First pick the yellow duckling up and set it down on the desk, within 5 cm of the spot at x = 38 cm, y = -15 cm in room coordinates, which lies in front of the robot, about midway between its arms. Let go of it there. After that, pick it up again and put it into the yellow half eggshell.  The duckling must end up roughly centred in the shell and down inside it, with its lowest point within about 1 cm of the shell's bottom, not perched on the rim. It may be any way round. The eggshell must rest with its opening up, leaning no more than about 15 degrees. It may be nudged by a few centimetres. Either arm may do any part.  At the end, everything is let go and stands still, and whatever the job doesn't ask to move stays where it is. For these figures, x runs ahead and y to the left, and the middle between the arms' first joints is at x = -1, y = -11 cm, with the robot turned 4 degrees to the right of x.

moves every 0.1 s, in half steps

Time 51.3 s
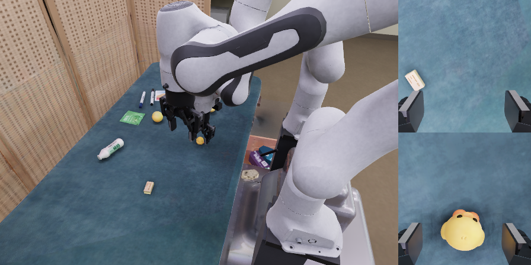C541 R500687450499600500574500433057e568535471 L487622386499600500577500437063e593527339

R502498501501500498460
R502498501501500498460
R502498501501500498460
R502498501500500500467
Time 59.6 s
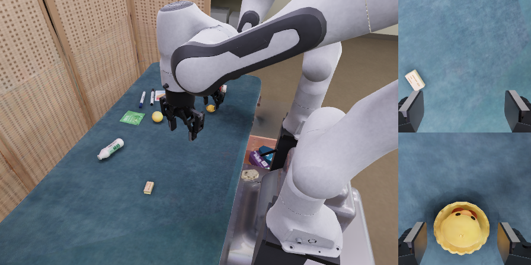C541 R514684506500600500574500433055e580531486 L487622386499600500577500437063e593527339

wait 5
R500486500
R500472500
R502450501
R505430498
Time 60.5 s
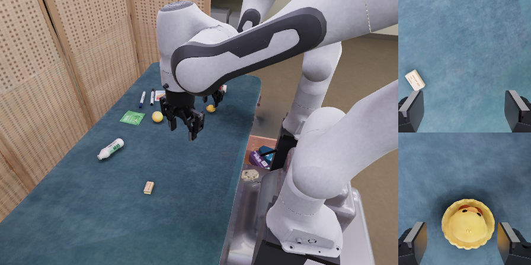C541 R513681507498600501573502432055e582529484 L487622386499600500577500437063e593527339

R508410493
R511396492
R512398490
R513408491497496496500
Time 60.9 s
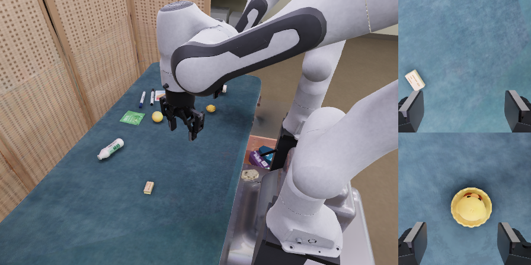C541 R512667508498600502573502431055e592525478 L487622386499600500577500437063e593527339

R516440490497496496500
R514468489496496496500
R514490489496496496500
R513504487496496496500
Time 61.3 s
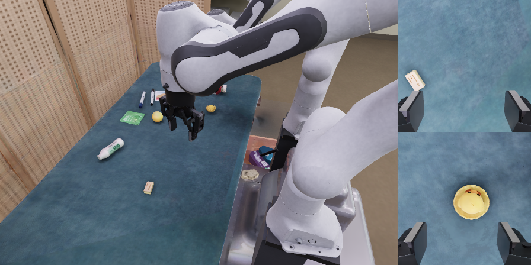C541 R513661508498600502573503432055e598524474 L487622386499600500577500437063e593527339

R513506488496496496500
R513506488496496496500
R509504491495496497500
R506502496
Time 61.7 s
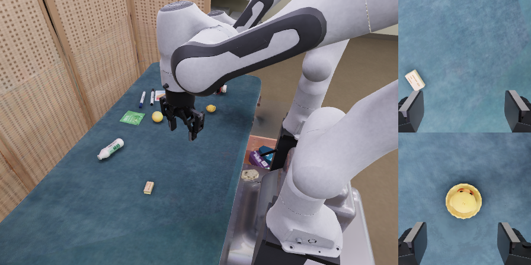C541 R514661506500600500574500433055e598524474 L487622386499600500577500437063e593527339

hold
R503500504
R502500505
hold
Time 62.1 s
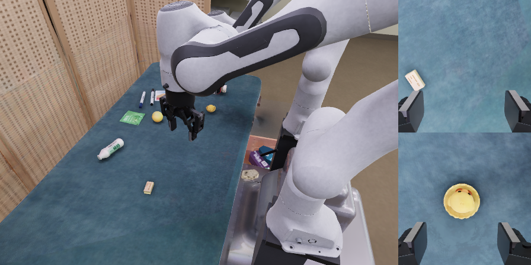C541 R514662506500600500574500433055e598524474 L487622386499600500577500437063e593527339

hold
hold
hold
hold
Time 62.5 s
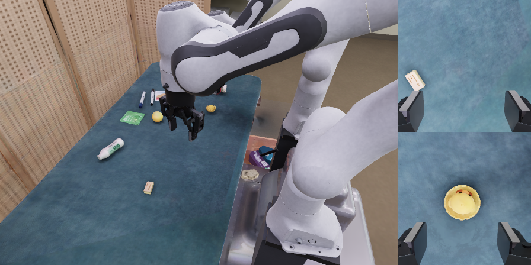C541 R514662506500600500574500433055e598524474 L487622386499600500577500437063e593527339

hold
hold
hold
hold
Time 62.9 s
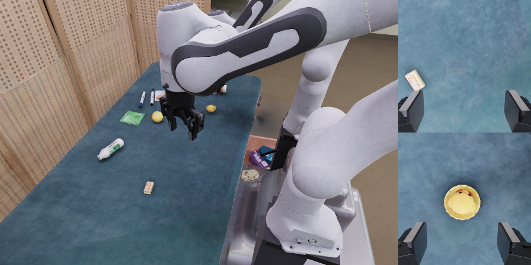C541 R514662506500600500574500433055e598524474 L487622386499600500577500437063e593527339

hold
hold
hold
hold
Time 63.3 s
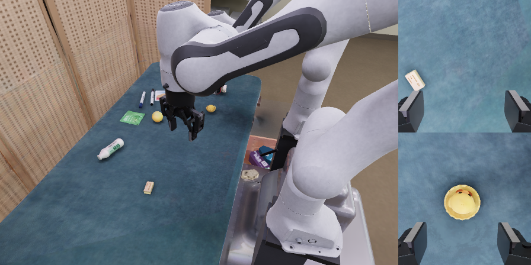C541 R514662506500600500574500433055e598524474 L487622386499600500577500437063e593527339

hold
hold
hold
hold
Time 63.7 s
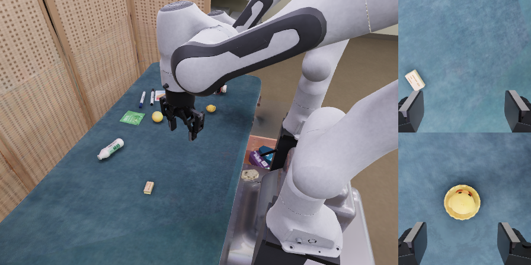C541 R514662506500600500574500433055e598524474 L487622386499600500577500437063e593527339

done
